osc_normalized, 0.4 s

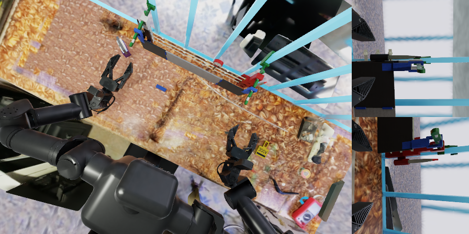R 411 -296 172, 96 7 -29, 7 -100 -1, 85. L 390 367 183, 100 -2 5, -2 -100 -3, 63. Camera 295 32 996, -1 -1 -100, 52 -86 0

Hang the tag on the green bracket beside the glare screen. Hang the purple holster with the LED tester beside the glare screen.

[-0.040, -0.131, -0.055, -0.011, 0.170, 0.002, -0.64, -0.016, 0.084, -0.071, 0.022, 0.071, -0.063, -0.78]
